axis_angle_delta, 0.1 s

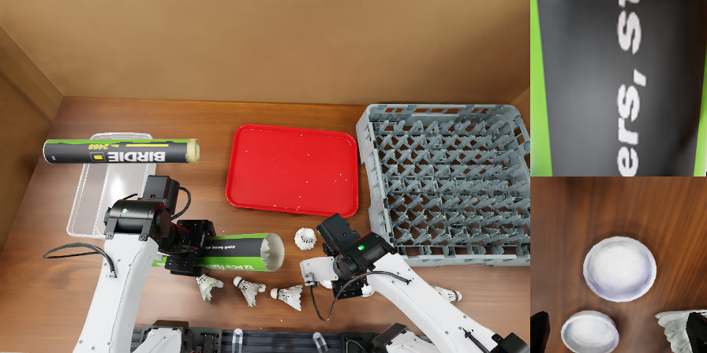R 173 -136 87, -1 -1 -100, 98 18 -2, 84. L 190 174 204, -5 -44 -89, 99 -11 0, 67. Camera 75 54 891, 41 0 -91, 3 -100 1

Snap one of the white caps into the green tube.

right position: 0.0 0.0 0.0; rotation: 0.02 0.00 -1.00 0.1; gripper: 8.4
left position: 1.1 -0.6 0.0; rotation: -0.61 -0.01 -0.79 2.4; gripper: 2.6
